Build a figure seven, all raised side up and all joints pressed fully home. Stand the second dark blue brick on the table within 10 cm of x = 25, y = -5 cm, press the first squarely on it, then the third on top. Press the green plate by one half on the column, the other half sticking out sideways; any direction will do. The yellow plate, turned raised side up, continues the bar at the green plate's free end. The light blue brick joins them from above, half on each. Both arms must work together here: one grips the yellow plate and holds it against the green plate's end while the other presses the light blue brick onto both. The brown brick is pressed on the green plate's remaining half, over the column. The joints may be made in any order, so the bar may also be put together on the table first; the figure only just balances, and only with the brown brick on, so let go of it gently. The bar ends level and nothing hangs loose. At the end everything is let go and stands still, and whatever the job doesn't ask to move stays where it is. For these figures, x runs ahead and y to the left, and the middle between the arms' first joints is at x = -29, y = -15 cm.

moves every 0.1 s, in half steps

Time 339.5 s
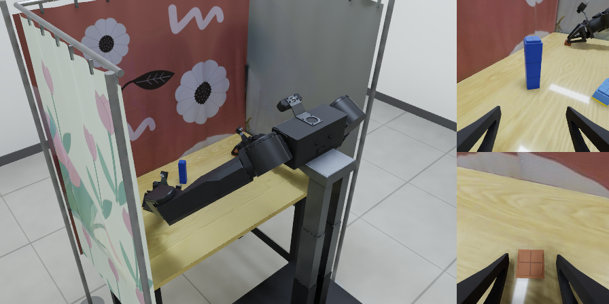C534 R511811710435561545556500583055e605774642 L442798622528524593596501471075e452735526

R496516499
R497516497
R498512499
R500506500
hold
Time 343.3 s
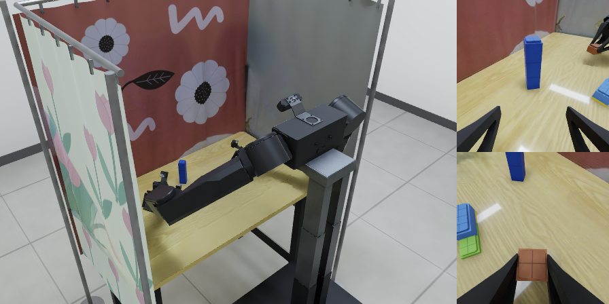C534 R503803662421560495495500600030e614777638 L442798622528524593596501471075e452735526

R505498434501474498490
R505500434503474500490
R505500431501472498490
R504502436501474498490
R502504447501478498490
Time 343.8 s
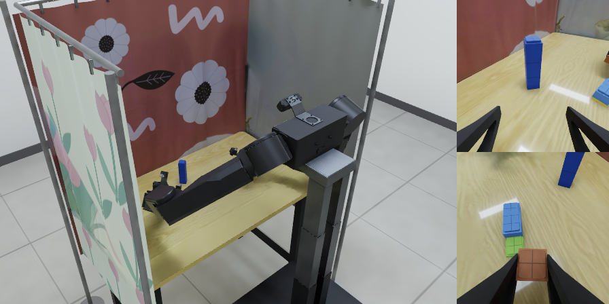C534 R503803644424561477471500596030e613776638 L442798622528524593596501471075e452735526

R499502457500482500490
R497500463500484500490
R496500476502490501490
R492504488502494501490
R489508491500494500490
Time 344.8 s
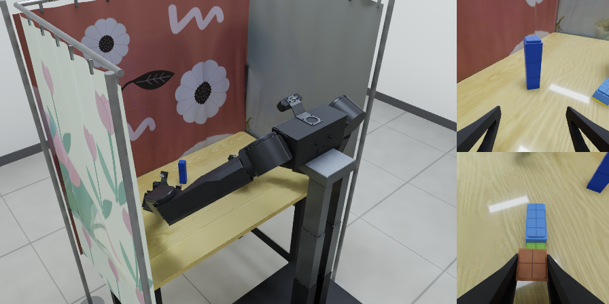C534 R501807636428562469460500592031e611776639 L442798622528524593596501471075e452735526

R490508499
R492504501
R492504501
R492502501
R491500498
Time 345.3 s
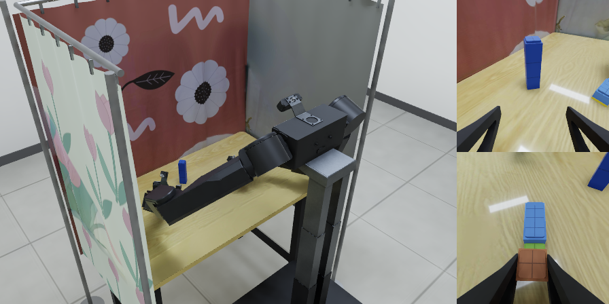C534 R500808636428562469461500592031e610776639 L442798622528524593596501471075e452735526

R493498499
R494498498
R494498498
R494498498
R496498499
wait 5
R500502500
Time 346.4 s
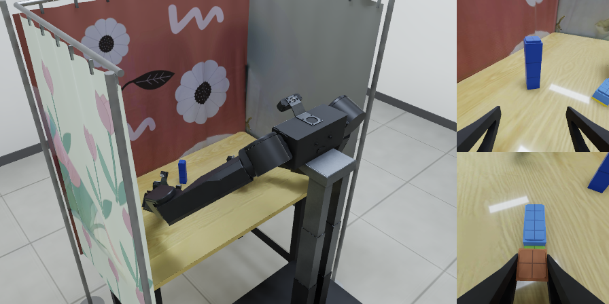C534 R500808636428562469460500592031e609776639 L442798622528524593596501471075e452735526

R497504500
R496506499
R494506498
R495506496
R494506498
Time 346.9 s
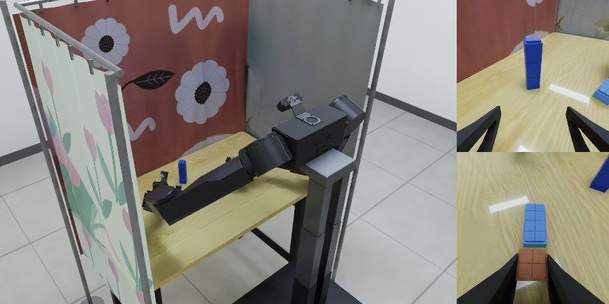C534 R499810635428562468460500592031e608776639 L442798622528524593596501471075e452735526

R494506498
R494504498
R496502499
R496502502
R496500502
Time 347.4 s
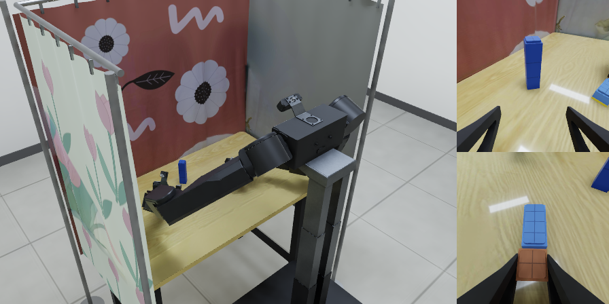C534 R498811635428562468460500592031e607776639 L442798622528524593596501471075e452735526

R496500499
R496500499
hold
hold
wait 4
R498502499
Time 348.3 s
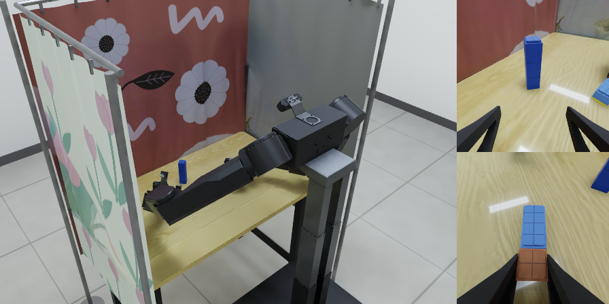C534 R497811635428562468460500592031e607776639 L442798622528524593596501471075e452735526

hold
R498502499
R497504500
R497504500
hold
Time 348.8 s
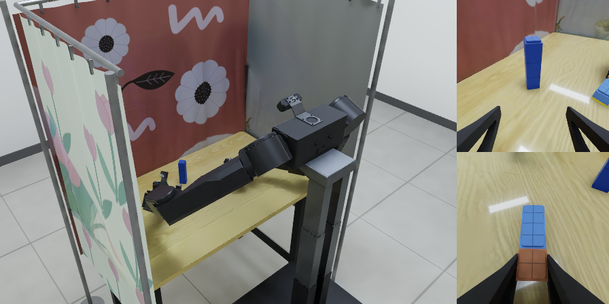C534 R497811635428562468460500592031e606776639 L442798622528524593596501471075e452735526

R503506500
R506508499500500497490
R511522499499500494490
R517530498499500492490
R525542498497500487490
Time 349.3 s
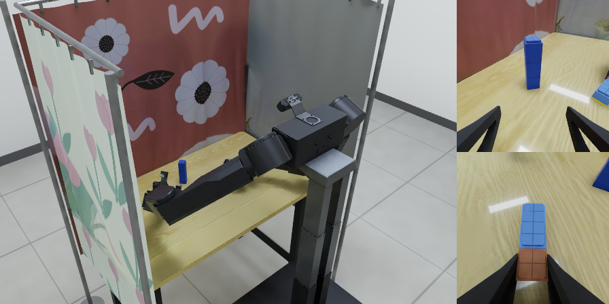C534 R497812635428562468460500592031e606776639 L442798622528524593596501471075e452735526

R530550499499502486490
R517530501499502492490
R510514501498500496490
R518530500499500492490
R526544501499502489490
R527544499497502487490
R525540498499502489490
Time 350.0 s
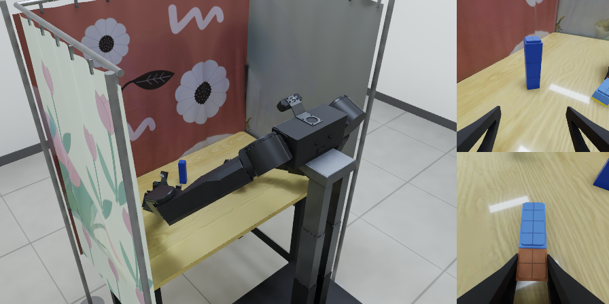C534 R497813635428562468460500592031e606776639 L442798622528524593596501471075e452735526

R524536499499502489490
R510516501499500494490
R497496500500500503490
hold
R504502498
R504504498
R503502497
R504504498
R504504498
R504502498
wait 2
R502492501
R502482501
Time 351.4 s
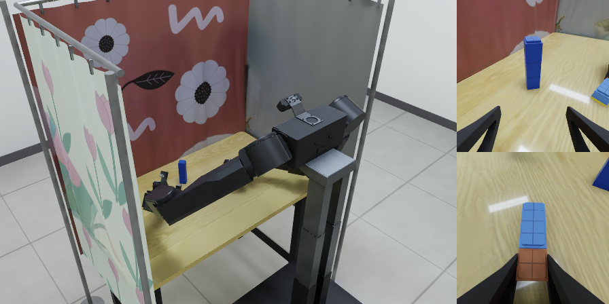C534 R497812635428562468460500592031e606776639 L442798622528524593596501471075e452735526

R502456501
R499432502
R496406505503500505490
R496396505503500505490
R496388505502500507490
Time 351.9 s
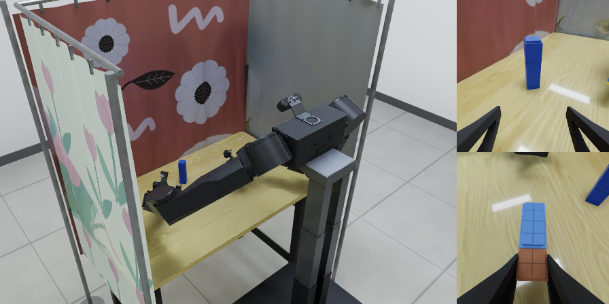C534 R498797634430564467459503591031e606776639 L442798622528524593596501471075e452735526

R494384508504500508490
R479392516505504509490
R466404519505510507490
R446432521501514506490
R431450521501518508490
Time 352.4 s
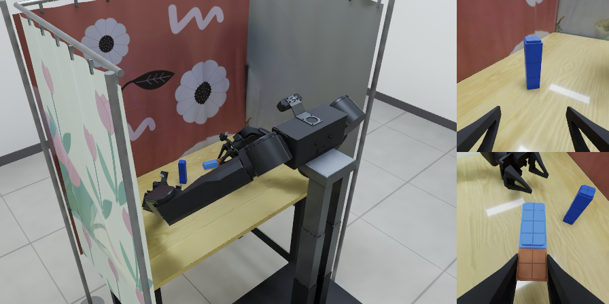C534 R491777638426563475467499594031e599774641 L442798622528524593596501471075e452735526

R440472523500516503490
R441486524497516500490
R435494534500522500490
R428494534499522502490
R451492519497514503490
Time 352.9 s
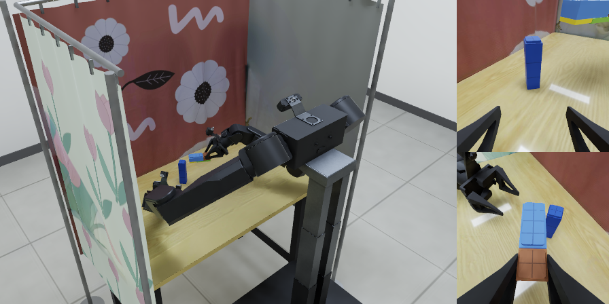C534 R475775644422562488483499599031e585771640 L442798622528524593596501471075e452735526

R452494520497514500490
R442498532500520500490e455476510
R430492530499520502490e444468514
R452492517501510498490
R461500509498510499490
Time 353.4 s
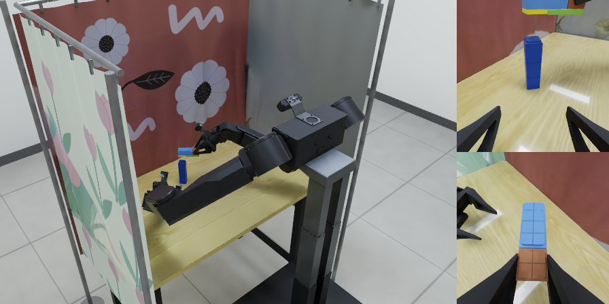C534 R463773651421561499499500600031e576767641 L442798622528524593596501471075e452735526

R463504513500512500490
R463500511498508499490e470474514
R467492509500506500490e475472521
R475494511503506500490
R485502511501506498490
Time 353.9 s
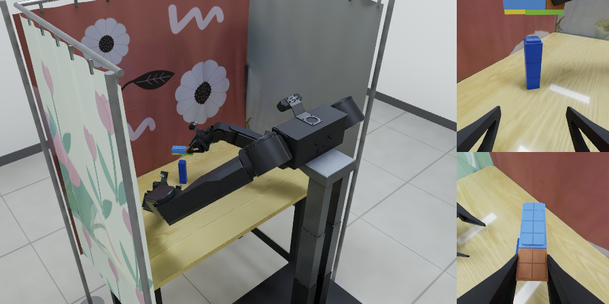C534 R457774654421561506507500600031e570763643 L442798622528524593596501471075e452735526

R489502501
R484494500500502500490e489482517
R481490505e486478520
R484492510504502501490
R490500515501506498490
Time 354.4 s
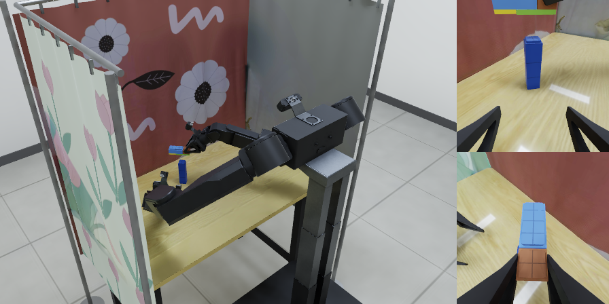C534 R453773654421561507508500600031e568760644 L442798622528524593596501471075e452735526

R495504509
R495496503e495490509
R494490501e497490510
R496492502
R499496507
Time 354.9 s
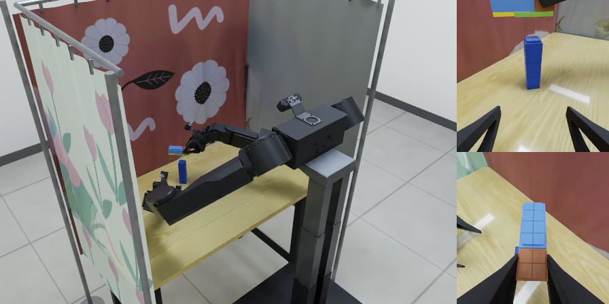C534 R453774655422562508510500599031e567759645 L442798622528524593596501471075e452735526

R499496507
R499496507
R501498506
R502500501
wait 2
Re504484524
Re506464546
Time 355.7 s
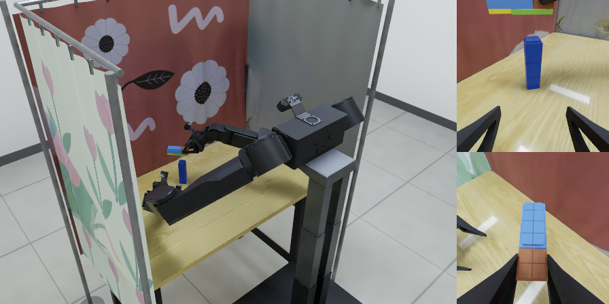C534 R451773653421561506510502599031e567757647 L442798622528524593596501471075e452735526

R505500512507500498490e508450562
R507500516e508444562
R505500504e502438557
R501502493e495430553
R503504500e492422553
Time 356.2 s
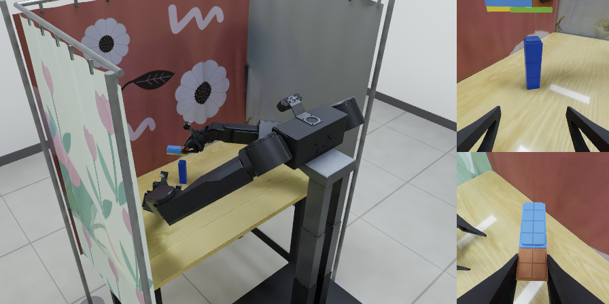C534 R451772653420560506509501600031e567746658 L442798622528524593596501471075e452735526

R508510512e492414553
R512514517e490412549
R510514513
R508510509
R506508505
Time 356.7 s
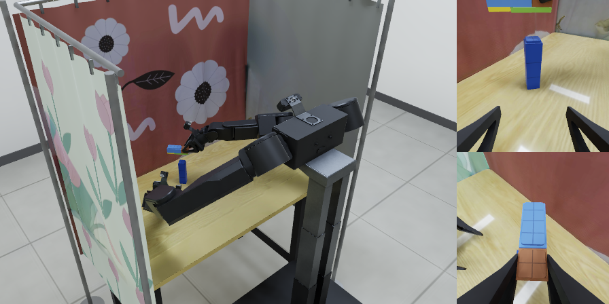C534 R452773654421561508509500600031e565735664 L442798622528524593596501471075e452735526

R506508505
R504502508
R501498506
hold
hold
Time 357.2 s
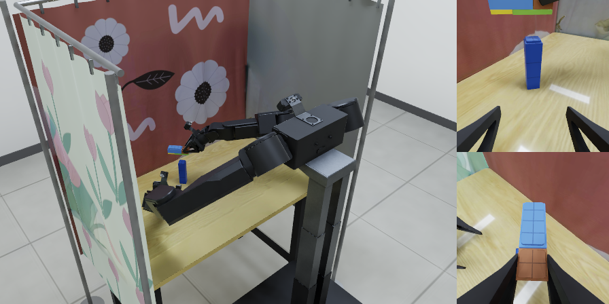C534 R452773655421561508510500599031e565733665 L442798622528524593596501471075e452735526

hold
hold
hold
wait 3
R498504499
R495508496
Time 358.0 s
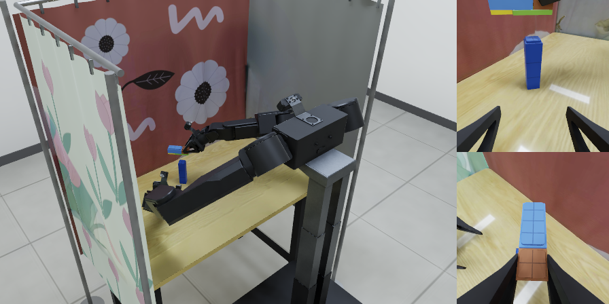C534 R452773655421561508510500599031e565733665 L442798622528524593596501471075e452735526

R492520491
R487528484501500498490
R490526487
R485524474
R481522466
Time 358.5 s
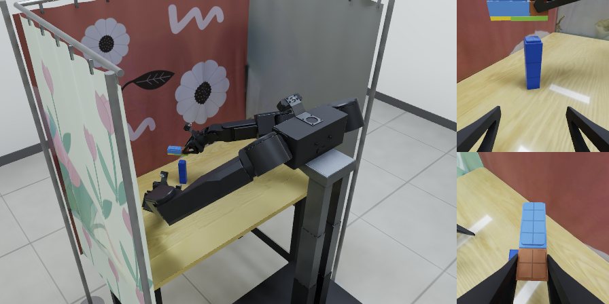C534 R451776656421561510512499599031e564733664 L442798622528524593596501471075e452735526

R484526469
R487526471
R486522476
R486520473
R487518471
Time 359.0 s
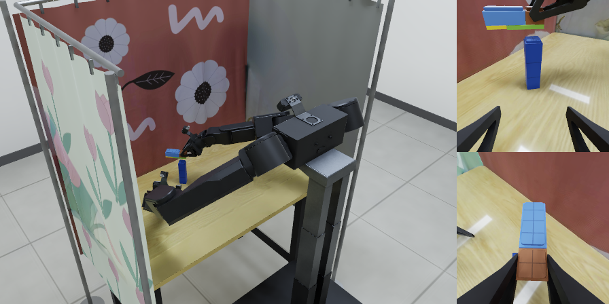C534 R449779655421561510512499599031e562734662 L442798622528524593596501471075e452735526

R491518474
R492518478
R494516479
R494516476
R492514475
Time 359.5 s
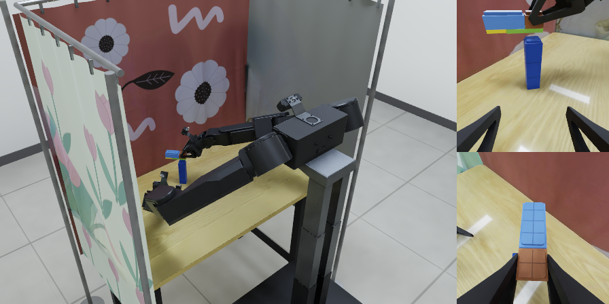C534 R449780655421561511512499599031e561734661 L442798622528524593596501471075e452735526

R492512475
R494512476
R494510476
R494510476
R495508481
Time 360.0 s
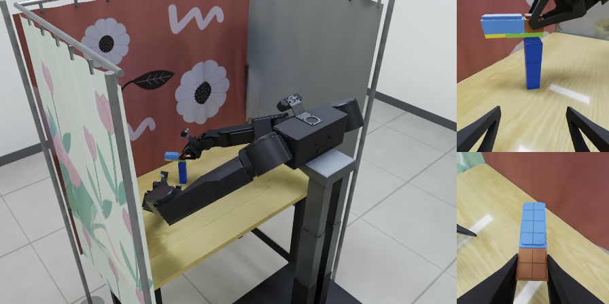C534 R448781652421561509511500599031e560735660 L442798622528524593596501471075e452735526

R498504493
hold
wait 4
R500500497
R500502500
R500504497
